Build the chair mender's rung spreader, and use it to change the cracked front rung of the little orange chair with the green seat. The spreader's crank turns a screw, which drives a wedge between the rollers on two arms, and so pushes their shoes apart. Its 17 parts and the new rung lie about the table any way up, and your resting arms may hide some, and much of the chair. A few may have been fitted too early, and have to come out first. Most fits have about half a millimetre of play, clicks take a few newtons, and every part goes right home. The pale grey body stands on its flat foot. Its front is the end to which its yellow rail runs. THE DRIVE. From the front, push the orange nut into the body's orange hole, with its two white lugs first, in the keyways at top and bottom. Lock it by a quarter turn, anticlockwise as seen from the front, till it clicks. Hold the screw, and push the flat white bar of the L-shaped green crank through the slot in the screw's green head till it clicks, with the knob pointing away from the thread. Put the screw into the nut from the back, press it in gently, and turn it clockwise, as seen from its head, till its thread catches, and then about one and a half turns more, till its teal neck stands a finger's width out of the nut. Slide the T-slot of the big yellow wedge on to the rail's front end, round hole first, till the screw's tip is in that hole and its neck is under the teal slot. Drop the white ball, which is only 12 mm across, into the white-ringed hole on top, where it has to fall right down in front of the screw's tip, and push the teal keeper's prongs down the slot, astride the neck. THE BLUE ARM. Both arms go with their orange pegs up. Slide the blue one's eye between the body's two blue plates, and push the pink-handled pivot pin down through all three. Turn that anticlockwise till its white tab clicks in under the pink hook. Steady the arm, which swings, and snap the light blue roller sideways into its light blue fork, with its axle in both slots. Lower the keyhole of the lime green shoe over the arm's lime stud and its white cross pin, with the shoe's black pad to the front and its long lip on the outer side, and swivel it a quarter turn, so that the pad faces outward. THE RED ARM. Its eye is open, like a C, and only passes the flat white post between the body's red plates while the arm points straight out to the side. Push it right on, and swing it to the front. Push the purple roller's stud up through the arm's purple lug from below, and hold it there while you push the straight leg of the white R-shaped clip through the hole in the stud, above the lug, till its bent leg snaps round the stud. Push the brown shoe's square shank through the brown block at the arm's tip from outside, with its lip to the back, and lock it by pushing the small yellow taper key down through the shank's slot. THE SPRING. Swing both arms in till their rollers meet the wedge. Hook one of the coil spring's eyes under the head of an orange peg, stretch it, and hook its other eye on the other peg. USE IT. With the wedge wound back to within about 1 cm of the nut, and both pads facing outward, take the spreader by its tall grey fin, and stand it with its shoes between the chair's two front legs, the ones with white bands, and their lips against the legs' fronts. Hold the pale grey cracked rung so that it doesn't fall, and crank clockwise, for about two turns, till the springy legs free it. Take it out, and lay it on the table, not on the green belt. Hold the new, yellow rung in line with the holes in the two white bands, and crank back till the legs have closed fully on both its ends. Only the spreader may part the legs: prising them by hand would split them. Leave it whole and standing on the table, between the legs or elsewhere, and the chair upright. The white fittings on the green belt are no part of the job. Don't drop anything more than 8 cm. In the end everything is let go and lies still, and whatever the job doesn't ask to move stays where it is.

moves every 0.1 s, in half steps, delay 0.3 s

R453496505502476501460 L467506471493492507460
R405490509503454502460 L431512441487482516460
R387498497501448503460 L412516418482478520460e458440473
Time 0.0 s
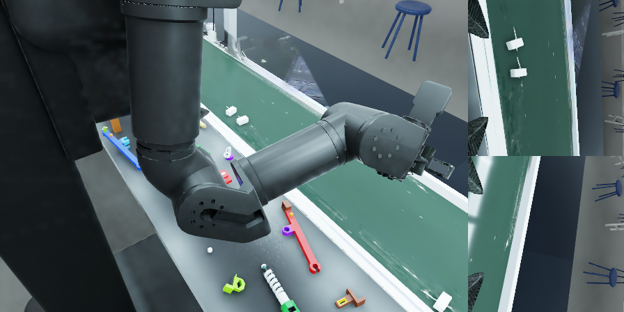C541 R602626394554560559575499433095e487584332 L482650482576555534542499409095e367564429

R383502495501450503460e487458400 L412514418482478520473e458440487
R385508493502454504466e487456410 L415514418484480521489
R381518491499454504476 L416514416485478519500
R380524493499458504488 L415512418485476519500e478450479
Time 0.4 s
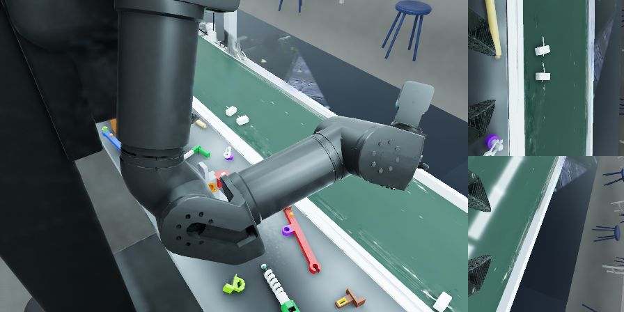C541 R584623397532557575591502459054e484580321 L469652472565566539554497416056e363556424

R382524494499462504500 L414514420485476519500e477454495
R381526496499462504500 L418512417486478517500
R381526496499464504500 L416512416486476517500
R382530494499466504500 L446510448492486512500e491480503
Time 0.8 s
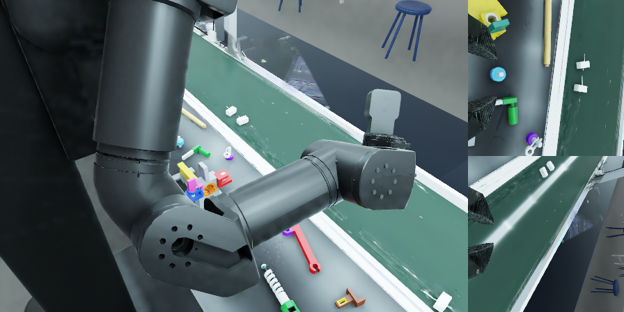C541 R561625397507556582599504489026e481573308 L452655457548577542568498427050e358546418

R382530494498466503500 L480504480497496505500e486502539
R383530495496468502500
R382528497496468502500 L504500498
R380524500494468498500 Le495508530
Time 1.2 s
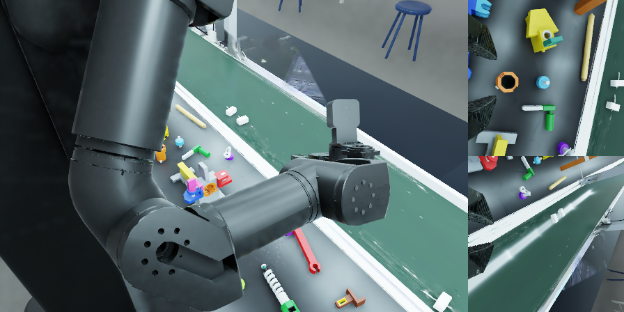C541 R538629397485556581599506515026e477569303 L439657445535584542577500436050e356540416

R382522501493470496500 Le493510536
R380516505491470492500 L504500498
R380516505489470488500
R379510506488470485500
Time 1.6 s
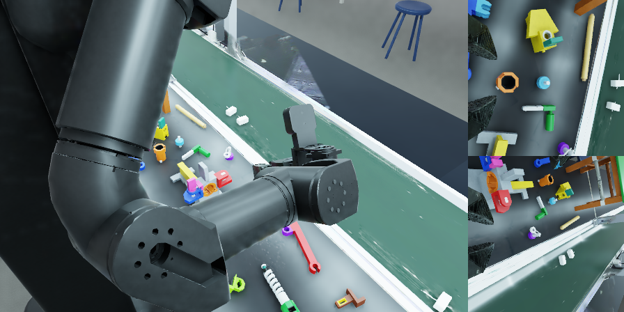C541 R515635396468559574593506536026e474565299 L439657445535584541577500436050e355541421

R377510505488472485500 Le495508530
R423502504494482494500 Le496508528
R467496502499494502500
hold
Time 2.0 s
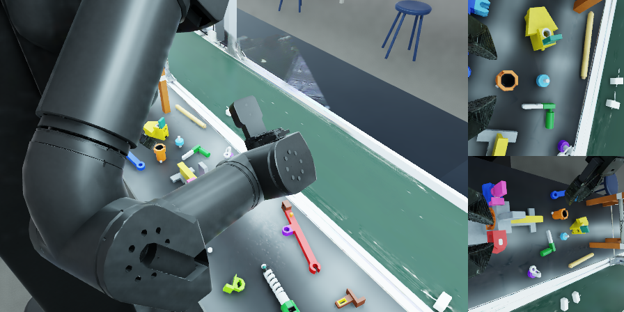C541 R493639397461569561584500554026e470561295 L439657445535584541576500436050e354542423

hold
hold
hold
hold
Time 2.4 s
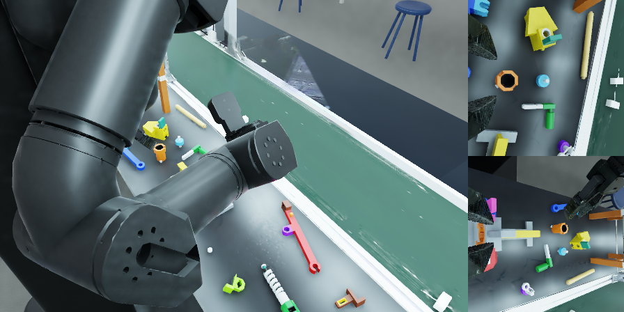C541 R486638397459571558581500558026e468559294 L439657445535584541576500435050e354543425

hold
hold
hold
L510514507
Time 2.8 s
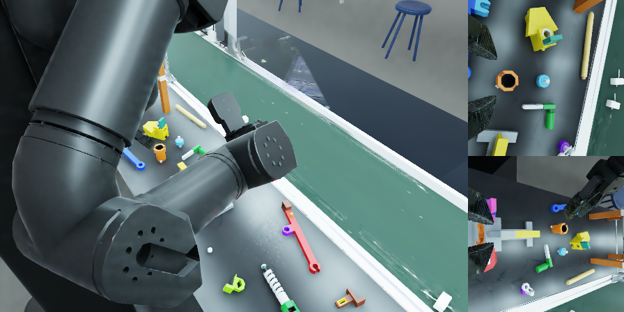C541 R486638397459571558581500558026e468559294 L439657445535584541576500435050e354543426

L518526512
L522526514
L517518514501498498500
L511516512e509522515
L508514510e506520520
L509512508
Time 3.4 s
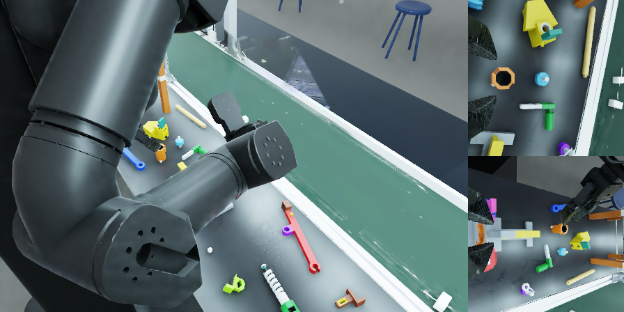C541 R486638397459571558581500558026e468559294 L442661446535584541576500435050e356547426

L508512505
L506512506
L506512506
L506510506
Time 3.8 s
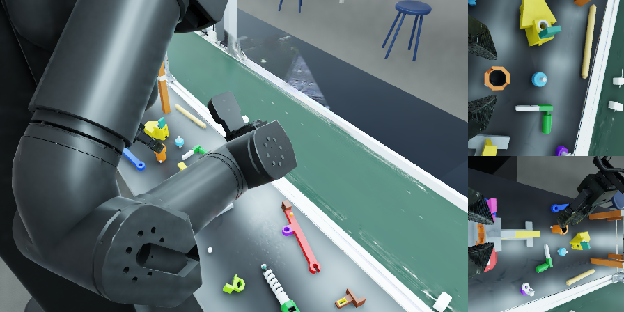C541 R486638397459571558581500558026e468559294 L444664448535584542577500436050e357551428

L504506505e502508511
Le500504512
L500500500500500500460
L500500500500500500460
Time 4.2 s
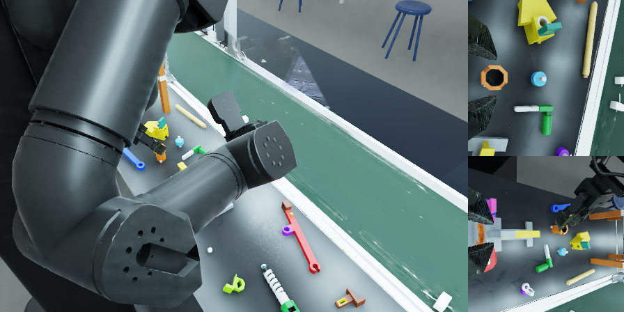C541 R486638397459571558581500558026e468559294 L444666449535584542577500436050e358552429

L500500500500500500460
L500500500500500500467
L500500500500500500467
L500500500500500500467
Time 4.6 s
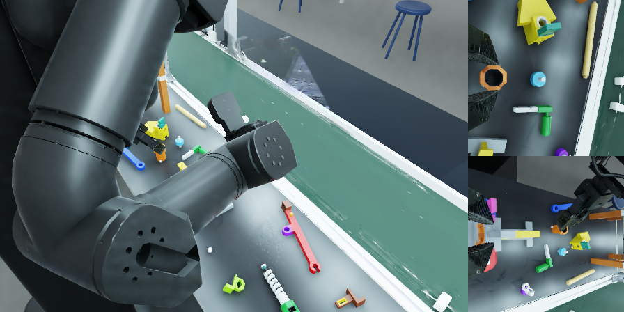C541 R486638397459571558581500558026e468559294 L445666449535584542577500436033e358553430

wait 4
R493510514 L503468495494498498490
R484522528 L505438492491496496490
R482526534 L521430478469488482490
R485526531 L532440459447480472490
R488526526 L536454459442478472490
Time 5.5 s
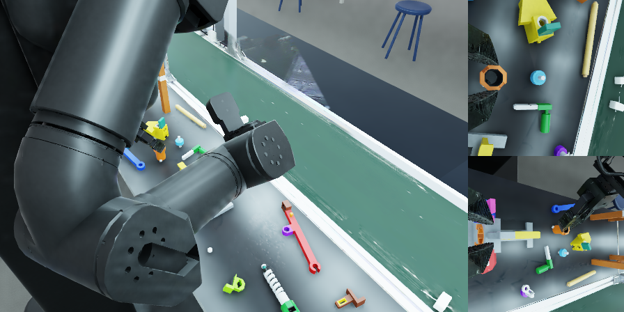C541 R485640399459571557581500559026e468560295 L445662448535585540577497437033e357551431

R488524526 L540466457442480472490
R493514517 L540478457440484470490
R497504508 L540486457439486469490
L539496459439488472490
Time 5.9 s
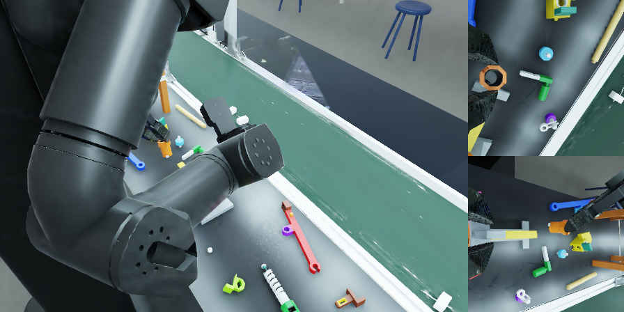C541 R481645404459571557581500559026e468564299 L453652439548587512581461456033e353544435

L544502459440488475490
L545510460439488477490e533560526
L548518460436488477490
L550540464436486482490
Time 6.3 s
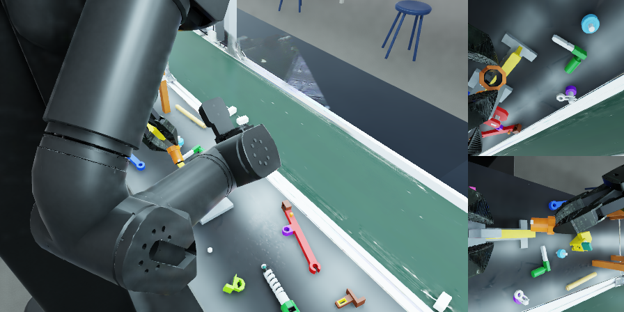C541 R481646405459571557581500559025e468565300 L461648427566572480572431492033e354546442

L554556461434488483490
R502500501501498498475 L536540478463494490490
R502500501501498498475 L517518499491498499490
R502500501500500500483 L504500501
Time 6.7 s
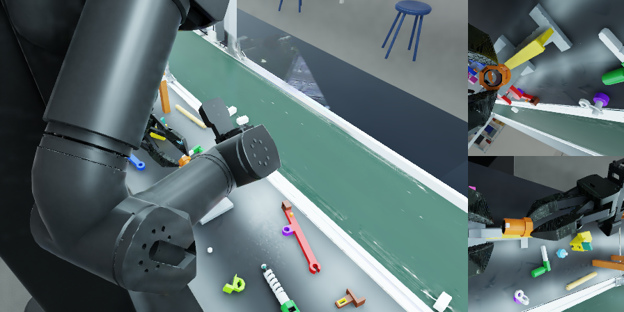C541 R481646405459571557581500558025e468565300 L470652417579545458559427534033e362560447

R502500501500500500489
R503500499500500500489
R503500499500500500489
hold
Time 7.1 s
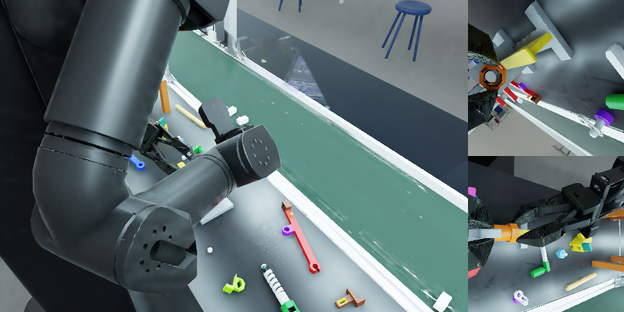C541 R481646405458571557581500559012e468565300 L474656416581538455557429542033e369567448

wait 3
L504504498
L505510496
L505508496
L506508499
L507510497
L507508497
L504502498
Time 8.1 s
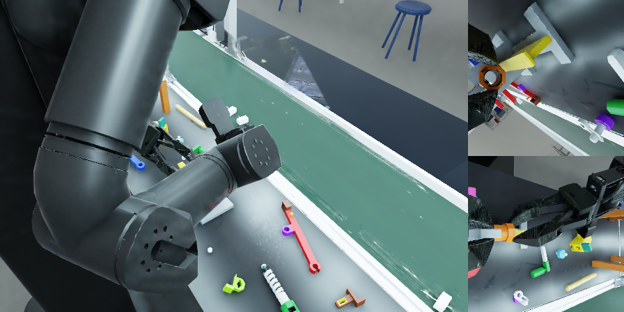C541 R481646405458571557581500559012e468565300 L474658415581539455557430543033e370568448

hold
hold
hold
L502500497
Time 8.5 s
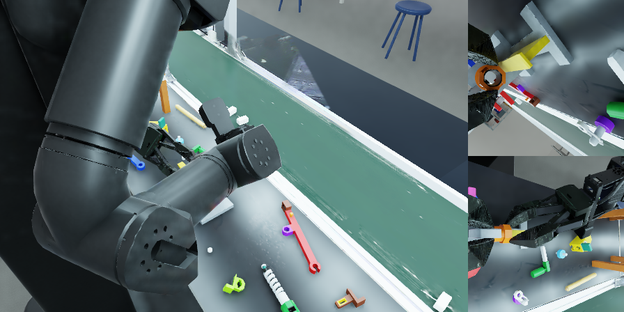C541 R481646405458571557581500559012e468565300 L475659414581538455557430543033e372569448

L507500493
L508500491
L508500491
L509500489
L508498488
L507498490
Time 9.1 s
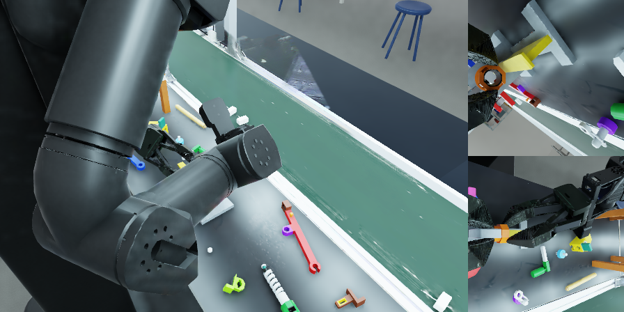C541 R481646405458571557581500559012e468565300 L476659413581538455557430543033e372570447

L508500488
L507500490
L507500490
L508500488
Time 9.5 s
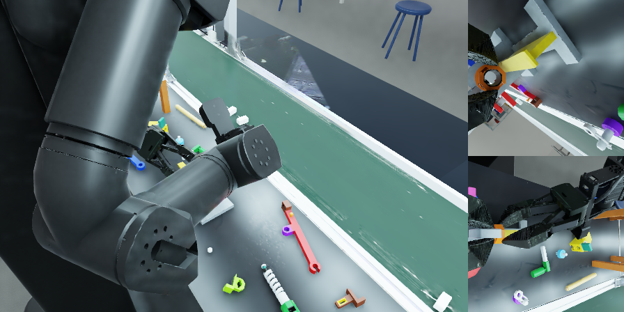C541 R481646405458571557581500559012e468565300 L478659411581538455557430542033e373570446

L507500490
L507500490
L508500488
L508498488
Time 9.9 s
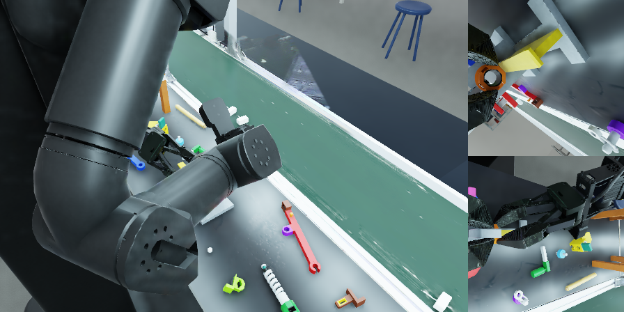C541 R481646405458571557581500559012e468565300 L479659410581538455557430543033e373571444

L507500490
L508500488
L507500490
L504498493
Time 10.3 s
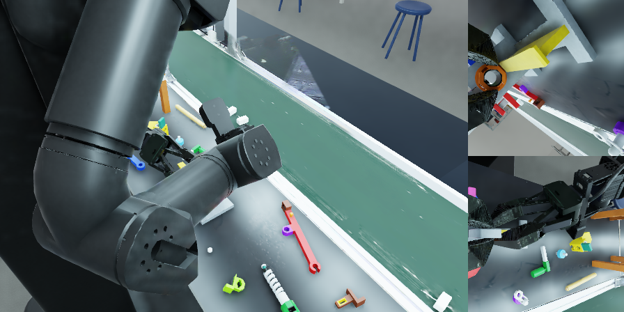C541 R481646405458571557581500559012e468565300 L480659408581538455557430543033e374571443

L500500500
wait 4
L500500500491500513490
L500500500480500527490
L498500499477500531490
L498500499477500531490
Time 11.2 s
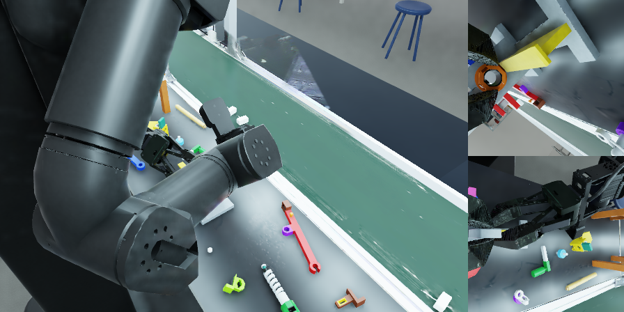C541 R481646405458571557581500559012e468565300 L481659407580539455558431543033e374572443

L498500499479500532490
L498500499479500532490
L498500499477498531490
L498502499477500531490
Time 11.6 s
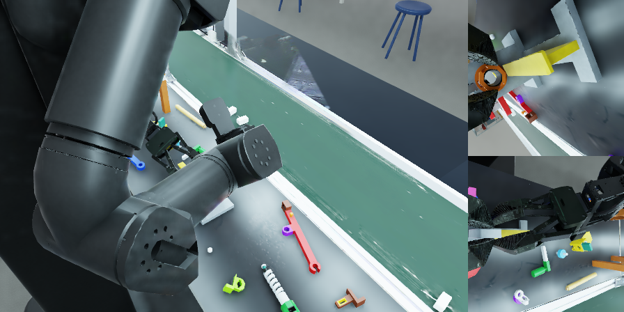C541 R481646405458571557581500559012e468565300 L481659407570548447571454553033e374572442

L502502497477500531490
L503500495478500533490
L502500494478500533490e518514512
L501500496477500531490e521514519
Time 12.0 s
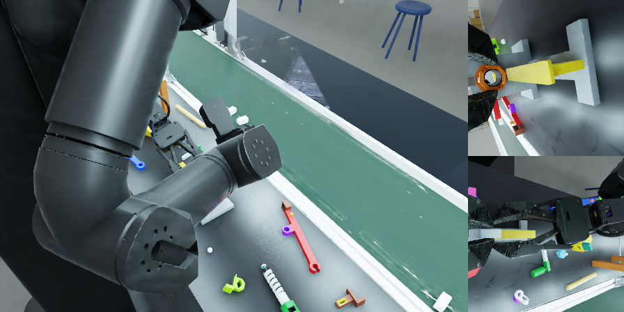C541 R481646405458571557581500559012e468565300 L481659407559553439579481559033e376573441

L499500497477502531490
L498500499476500532490
L501500496476500532490
L503500492476500532490
